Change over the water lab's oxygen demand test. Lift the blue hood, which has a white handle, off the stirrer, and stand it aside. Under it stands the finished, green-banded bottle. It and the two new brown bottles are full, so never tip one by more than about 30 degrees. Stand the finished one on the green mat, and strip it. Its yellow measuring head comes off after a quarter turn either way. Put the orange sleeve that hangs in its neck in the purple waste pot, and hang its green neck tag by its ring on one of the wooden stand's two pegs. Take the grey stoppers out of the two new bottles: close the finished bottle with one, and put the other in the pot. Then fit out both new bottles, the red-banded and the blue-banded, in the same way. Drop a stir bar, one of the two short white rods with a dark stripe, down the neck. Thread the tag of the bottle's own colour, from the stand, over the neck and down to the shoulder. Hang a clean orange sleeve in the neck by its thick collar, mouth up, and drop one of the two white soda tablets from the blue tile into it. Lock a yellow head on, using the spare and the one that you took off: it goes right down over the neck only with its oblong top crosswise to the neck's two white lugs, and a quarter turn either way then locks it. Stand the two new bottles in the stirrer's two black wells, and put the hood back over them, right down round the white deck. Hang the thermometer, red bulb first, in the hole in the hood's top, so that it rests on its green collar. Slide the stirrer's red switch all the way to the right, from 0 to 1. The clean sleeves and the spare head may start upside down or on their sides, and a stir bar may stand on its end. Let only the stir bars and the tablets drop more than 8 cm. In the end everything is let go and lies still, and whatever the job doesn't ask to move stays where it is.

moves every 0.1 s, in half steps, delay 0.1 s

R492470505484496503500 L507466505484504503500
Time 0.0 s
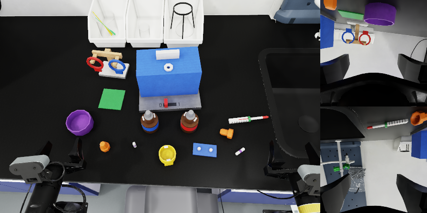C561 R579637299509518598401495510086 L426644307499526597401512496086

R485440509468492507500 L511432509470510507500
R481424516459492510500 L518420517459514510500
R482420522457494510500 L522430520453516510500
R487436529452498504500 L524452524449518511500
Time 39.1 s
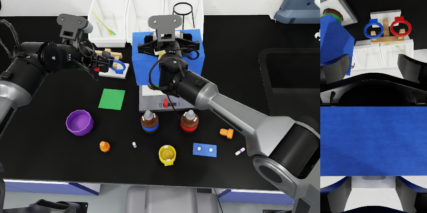C561 R501611376498538592400498498076 L450620363520574564404500529086

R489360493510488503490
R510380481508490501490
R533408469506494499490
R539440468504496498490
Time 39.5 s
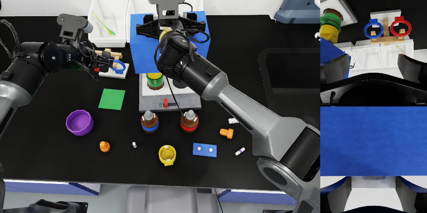C561 R503594374498537593400497499076 L450620363520574564404500529086

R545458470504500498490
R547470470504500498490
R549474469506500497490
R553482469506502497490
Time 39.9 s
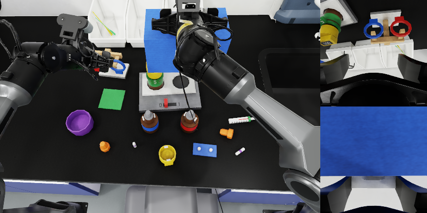C561 R515587368504538592400499505076 L450620363520574564404500529086

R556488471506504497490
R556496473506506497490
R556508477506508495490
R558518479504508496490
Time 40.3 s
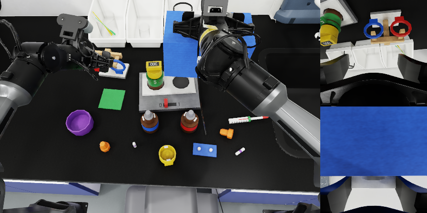C561 R528586361512539591401499513076 L450620363520574564404500529086

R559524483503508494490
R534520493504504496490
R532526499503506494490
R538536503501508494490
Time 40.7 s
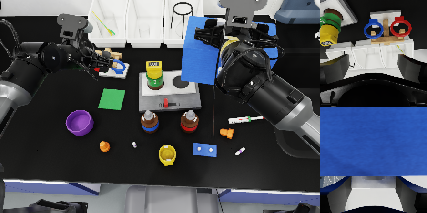C561 R540588356521539590403500523076 L450620363520574564404500529086

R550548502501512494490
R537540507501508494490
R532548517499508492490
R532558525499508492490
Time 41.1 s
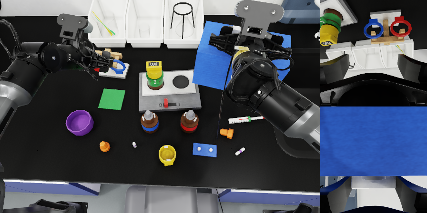C561 R550592353530539587406499533076 L450620363520574564404500529086

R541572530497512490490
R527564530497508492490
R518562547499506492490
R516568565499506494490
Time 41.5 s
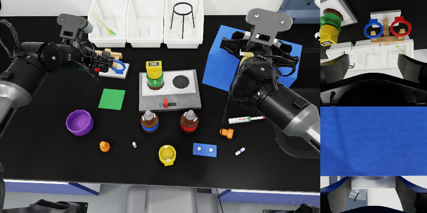C561 R559599354539539583410499543076 L450620363520574564404500529086

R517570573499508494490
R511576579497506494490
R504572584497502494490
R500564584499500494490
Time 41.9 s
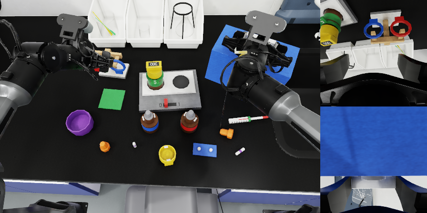C561 R564608363546539580414499550076 L450620363520574564404500529086

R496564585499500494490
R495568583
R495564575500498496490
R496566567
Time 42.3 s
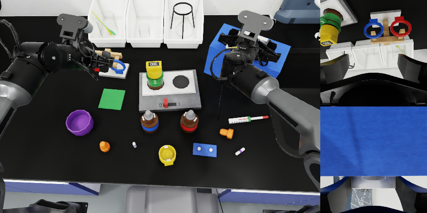C561 R565617375549539578415499553076 L450620363520574564404500529086

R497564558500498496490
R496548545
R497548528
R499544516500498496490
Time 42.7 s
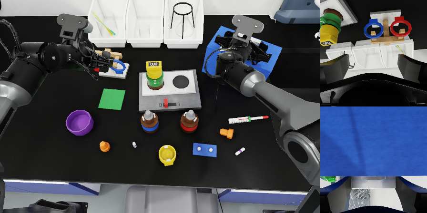C561 R565626382550539577416499554076 L450620363520574564404500529086

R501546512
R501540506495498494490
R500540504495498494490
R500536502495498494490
